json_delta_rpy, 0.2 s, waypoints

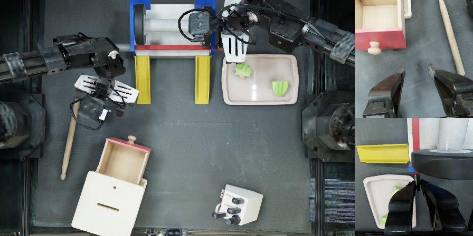R 219 -129 99, -1 17 -99, 100 0 -1, 5. L 31 178 66, -61 17 -77, 27 96 0, 41. Camera -1 1 854, 3 -1 -100, 1 -100 1

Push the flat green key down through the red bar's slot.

{"right": {"position": {"x": -0.1, "y": 0.2, "z": -11.1}, "rotation": {"roll": -0.4, "pitch": 0.4, "yaw": -0.4}, "grip": 0.00}, "left": {"position": {"x": 0.5, "y": -0.6, "z": -0.1}, "rotation": {"roll": -0.2, "pitch": 0.0, "yaw": 0.4}, "grip": 0.69}}
